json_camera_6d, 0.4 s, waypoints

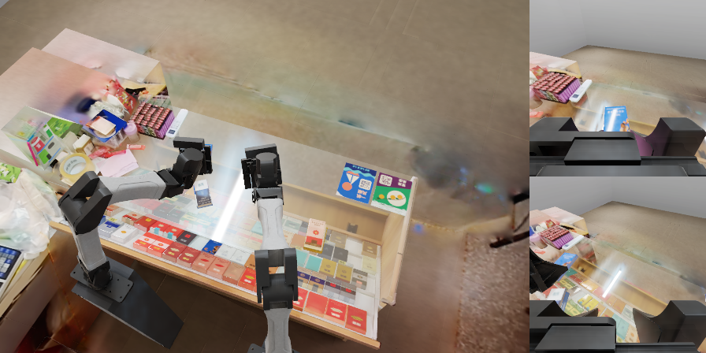R -15 -2 1274, -16 -41 90, 98 -16 10, 67. L -215 -59 1342, 14 -58 80, 99 8 -11, 49. Camera 1223, 0 -52 -86
{"right": {"position": [-0.015, -0.002, 1.274], "rotation": [-0.104, -0.897, -0.430, 0.982, -0.162, 0.101], "gripper": 0.067}, "left": {"position": [-0.215, -0.059, 1.342], "rotation": [0.000, -0.812, -0.583, 0.991, 0.080, -0.110], "gripper": 0.049}}

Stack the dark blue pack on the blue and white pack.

{"right": {"position": [0.002, 0.010, 1.267], "rotation": [-0.141, -0.907, -0.397, 0.972, -0.203, 0.119], "gripper": 0.066}, "left": {"position": [-0.204, -0.002, 1.322], "rotation": [-0.146, -0.781, -0.607, 0.983, -0.181, -0.004], "gripper": 0.044}}
